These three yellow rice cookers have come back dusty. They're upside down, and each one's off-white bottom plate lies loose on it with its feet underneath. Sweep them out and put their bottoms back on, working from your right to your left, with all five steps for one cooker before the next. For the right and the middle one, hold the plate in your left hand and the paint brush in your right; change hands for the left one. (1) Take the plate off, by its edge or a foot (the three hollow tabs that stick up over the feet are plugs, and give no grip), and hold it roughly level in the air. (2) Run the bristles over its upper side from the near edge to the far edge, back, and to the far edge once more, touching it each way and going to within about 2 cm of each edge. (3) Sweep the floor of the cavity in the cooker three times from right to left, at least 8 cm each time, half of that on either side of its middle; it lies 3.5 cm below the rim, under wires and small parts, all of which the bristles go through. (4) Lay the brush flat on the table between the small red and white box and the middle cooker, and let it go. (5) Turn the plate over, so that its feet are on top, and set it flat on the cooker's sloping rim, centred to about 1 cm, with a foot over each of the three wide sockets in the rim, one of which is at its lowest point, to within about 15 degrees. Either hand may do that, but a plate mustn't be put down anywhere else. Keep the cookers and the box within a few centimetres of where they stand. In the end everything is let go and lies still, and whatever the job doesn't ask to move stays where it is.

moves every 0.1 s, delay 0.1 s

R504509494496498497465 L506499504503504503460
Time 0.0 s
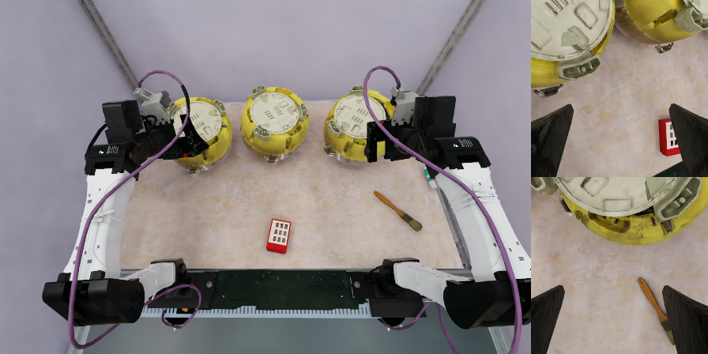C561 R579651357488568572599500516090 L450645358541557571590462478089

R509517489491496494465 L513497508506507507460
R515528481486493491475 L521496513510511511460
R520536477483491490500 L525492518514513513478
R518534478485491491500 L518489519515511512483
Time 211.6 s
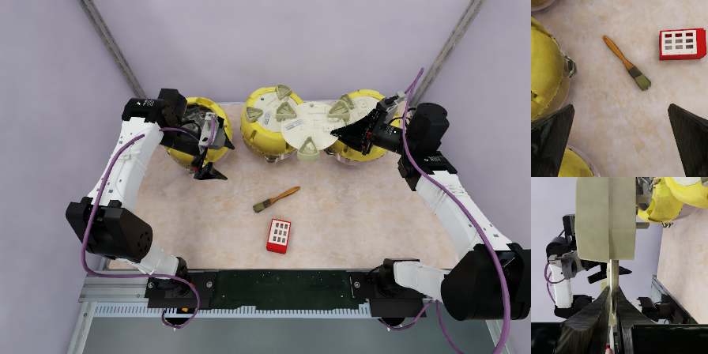C561 R542632357415508552514599506004 L476649345585552494483517403087

R476528477498480495496 L508483491499502492500
R473531474498478495496 L507484492499501493500
R476529474498479496496 L507484493499501493500
R476527475498480496496 L506485494500501494500
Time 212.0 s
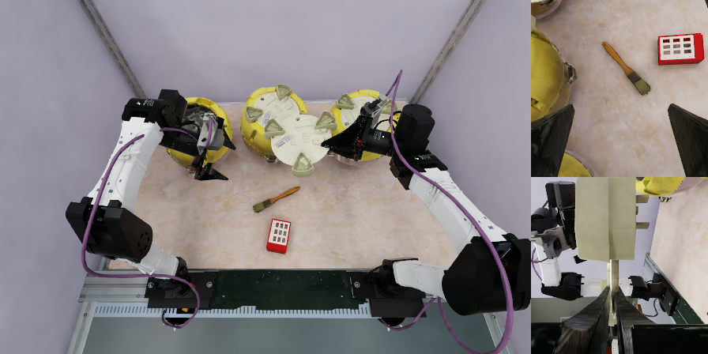C561 R536637352408511538516598510004 L477648344587549493482517403087

R478527475498480497496 L504488496501500495500
R482524478498483497496 L502492497501500497500
R484522479498484498496 L501496498
R486520481497486498496 L500497498
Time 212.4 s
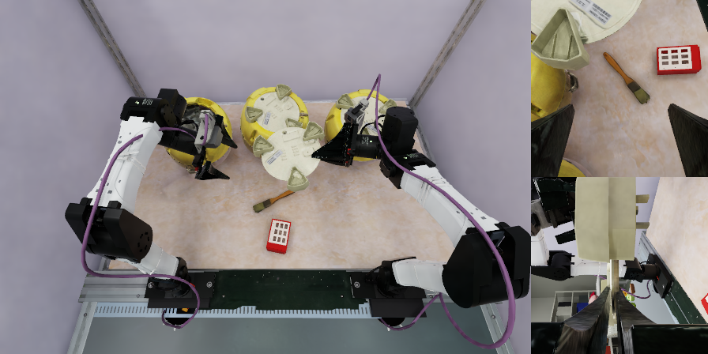C561 R530642347404513525517598514004 L479645343589545492482518403087

R489517483497488498496 L500498499
R491516485497489499496 L499499499
R491515485497490499496
R491515485497490499496 L499502501
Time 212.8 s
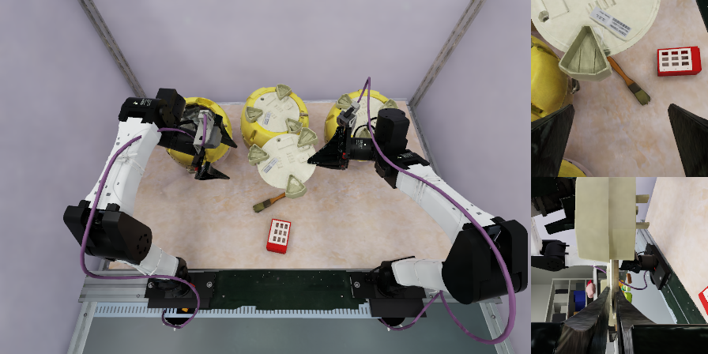C561 R527644344403514518517597516004 L479644343589545492482519403087

R490515485497489499496 L499502501
R490515485497489499496 L499502500
R492513487496491499496 L499502500
R495511488496492499496 L500502500
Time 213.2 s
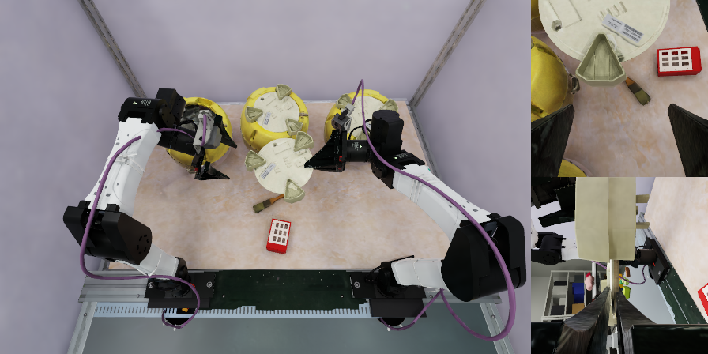C561 R525646343402514514516597517004 L479644343589545492482519403087

R497509490496493499496 L500502500
R497509490496494499496 L500502500
R497508491496494499496 L499502500
R497508491496494499496 L499502500
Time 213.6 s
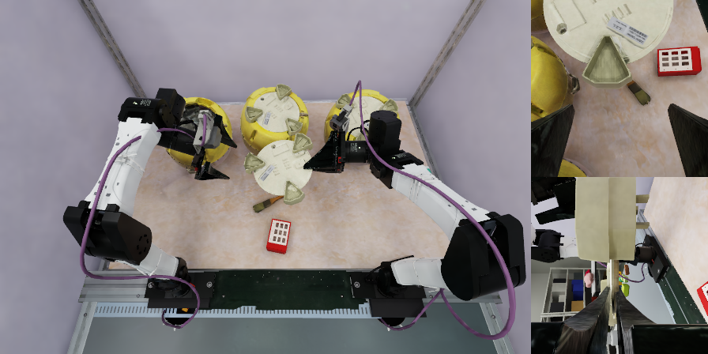C561 R525647342402514512516597518004 L479644343589545492482519403087

R497507492496495500496 L499502500
R498504494497496500496 L499502500
R499500496 L499502500
L499502500
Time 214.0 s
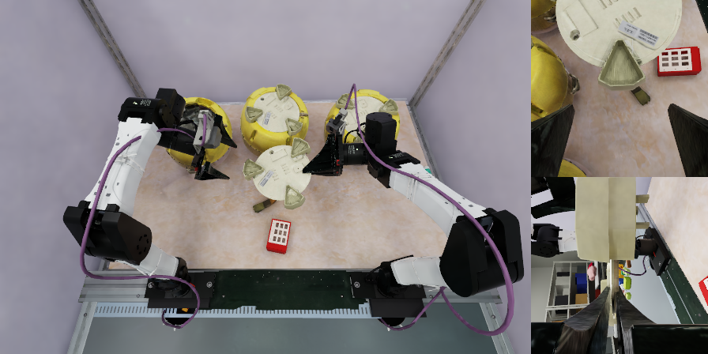C561 R524649340401515508516598515004 L479644343589545492482519403087

L500502500
R500498501 L500502501
R500498502 L500502501
R500498502 L499502500
R500498502 L499502500
R500498501 L499502500
R500498501
R500498501
R500498501
R500498501
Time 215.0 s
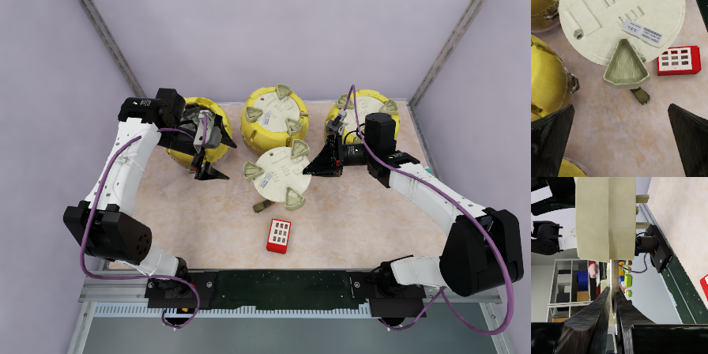C561 R524649339401515507516598514004 L479644343589545492482519403087

R500498501
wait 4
L508504498500498501500
L515508496500496501500
L520509496500495501500
L521501498504494500500
L515495505505494500500
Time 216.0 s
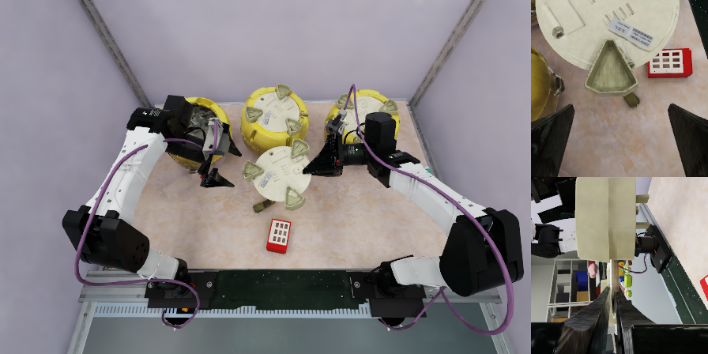C561 R524649339401515507516598515004 L482649339588547491483513402087

L512496508505495499500
L511497510504496499500
L511499508503497499500
L508496506504498499500
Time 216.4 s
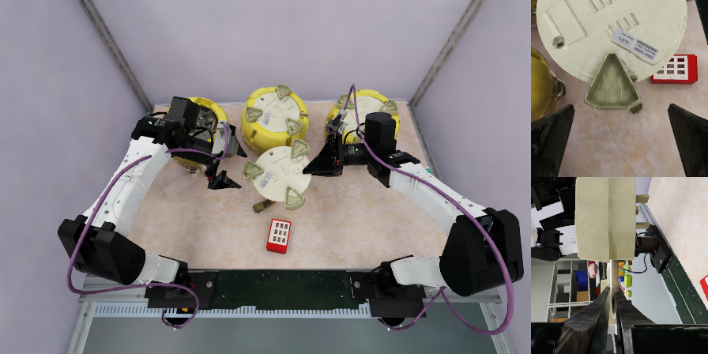C561 R524649339401515507516598515004 L486650339588547494486514402087

L508494505505499499500
L508495504505499499500
L510496503504499499500
L510496503504499498500
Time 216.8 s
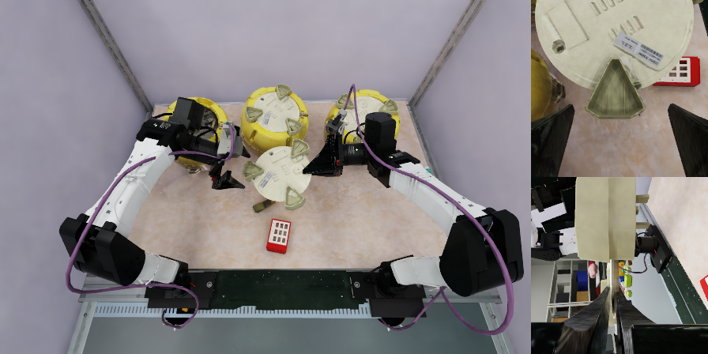C561 R524649339401515507516598515004 L488652340588548495487513402087

L507494504505499498500
L504492504505499498500
L503490504505499498500
L502490503505499498500
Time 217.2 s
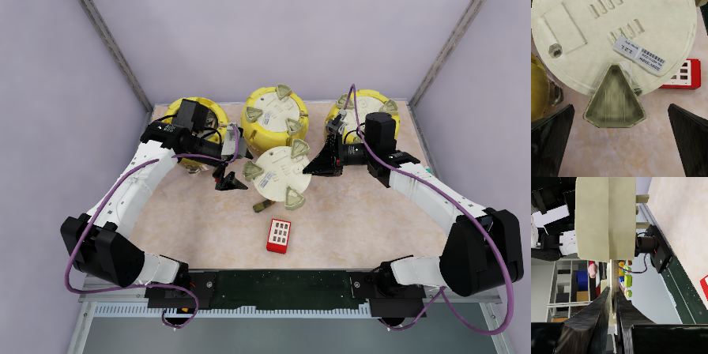C561 R524649339401515507516598515004 L489653340588548495487513402087

L502491503505499499500
L502491503505499499500
L502492502504500499460
L502495502503500499460
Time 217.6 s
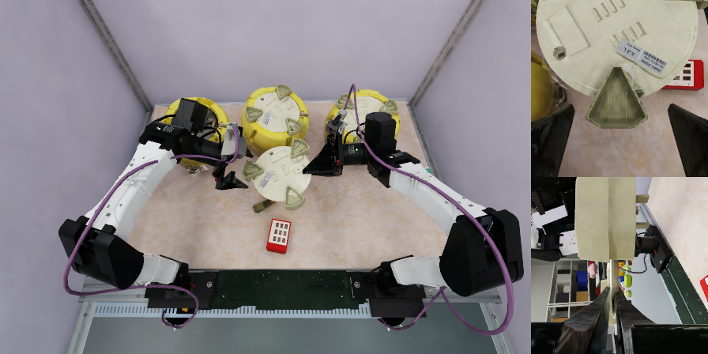C561 R524649340401515507516598515004 L490651340588547497488515402082

L501497502501500499460
L501498501501500499460
L501498501501500499460
L501498501501500499460
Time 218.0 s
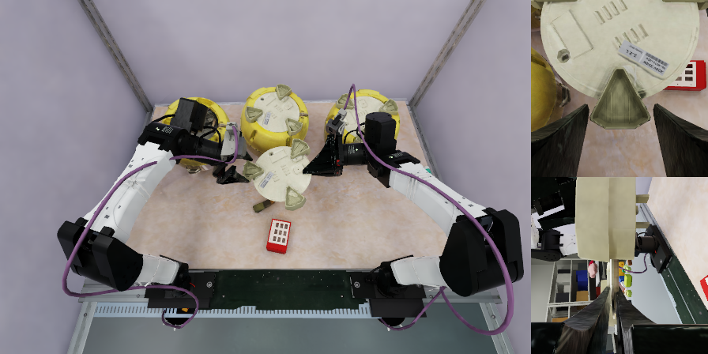C561 R524649339401515506516598515004 L490651340588547497488517402059

L501498501
L501498501
L501498501
L501499501
L501499501
hold
hold
L501499501
hold
hold
L501499501
L501499501
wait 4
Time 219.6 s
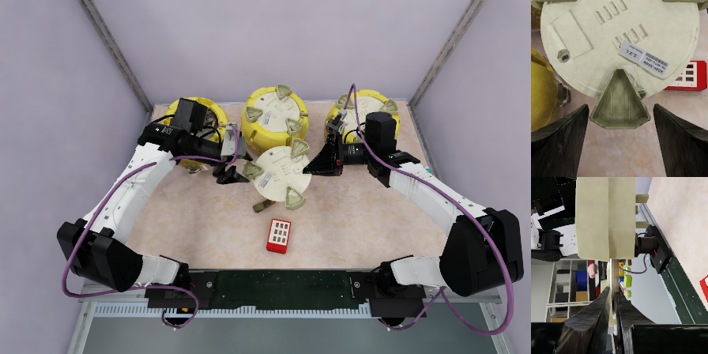C561 R524649340401515507516598515004 L490651340588547498488517402059

hold
R500500500500500500526
R500500500500500500526
R500501499500500500523
L499502495497501501490
L498503493495501502490
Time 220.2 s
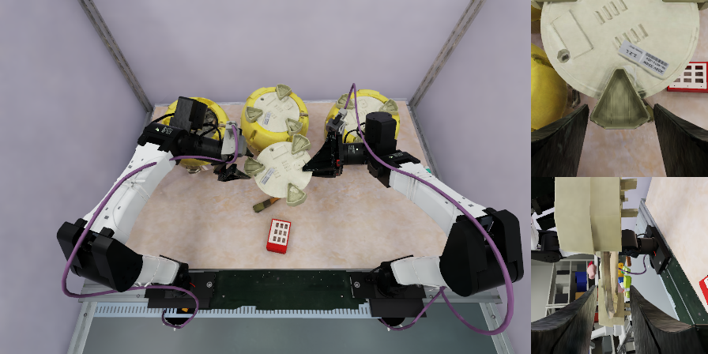C561 R524649340401515507516598515029 L490650343589546500489521403059

L498503493495501502490
L498503494496501501490
R509499498 L499501497
R519497498
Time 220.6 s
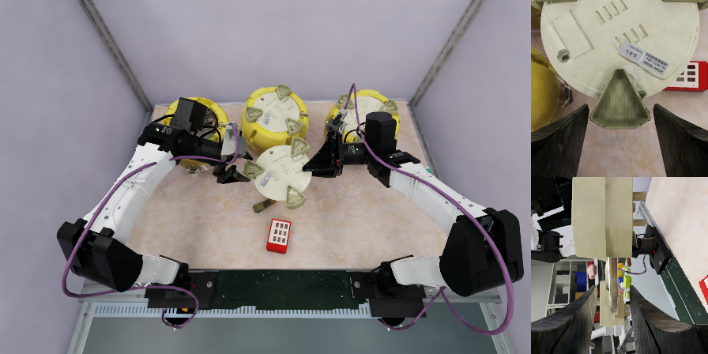C561 R524649340401515507516598515029 L490651341588547498489517402059

R528496496
R534495495 L501499502
R531488485500500498500 L495497506499495502490
R528482474499502496500 L489494509497489504490
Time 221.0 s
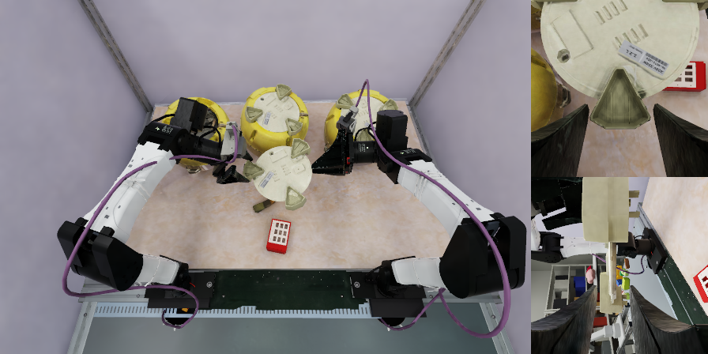C561 R531647341402516511518597516029 L490650340588547497488517402059

R517475464499504493500 L484491514495482506490
R509471460499506491500 L481491517493475509490
R501478466498506490500 L478490520494470510490
R498487474496507490500 L477486523496467509490
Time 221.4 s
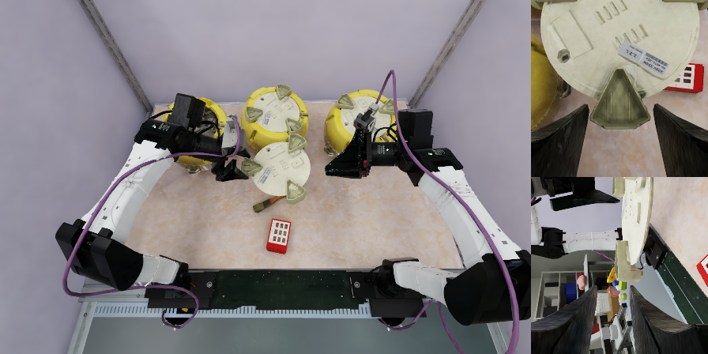C561 R537637333404520518524595520029 L488649342586550503498510401059

R497499485493504492500 L478482525498465508490
R498506494491503495500 L479480528500464507490
R500508500492503497500 L479480529501463505490
R500508501493502498500 L479480530502462504490
